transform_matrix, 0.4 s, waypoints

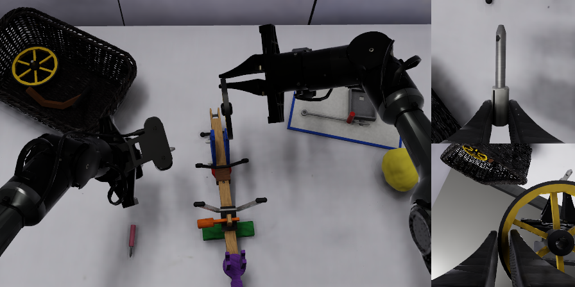R 445 -3 225, 10 90 -43, -90 -11 -42, 9. L 361 155 104, 40 -18 -90, -89 -29 -35, 13. Camera 28 14 931, 40 0 -92, 1 -100 0
right matrix: 0.422 -0.901 0.095 0.445 -0.430 -0.107 0.896 -0.003 -0.798 -0.420 -0.433 0.225; gripper: 0.009
left matrix: 0.196 -0.893 0.404 0.361 -0.941 -0.287 -0.178 0.155 0.275 -0.345 -0.897 0.104; gripper: 0.013

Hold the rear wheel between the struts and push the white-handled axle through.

right matrix: 0.416 -0.905 0.093 0.439 -0.389 -0.085 0.917 0.007 -0.822 -0.418 -0.388 0.209; gripper: 0.000
left matrix: 0.005 -0.888 0.461 0.382 -0.968 -0.119 -0.220 0.127 0.250 -0.445 -0.860 0.125; gripper: 0.000
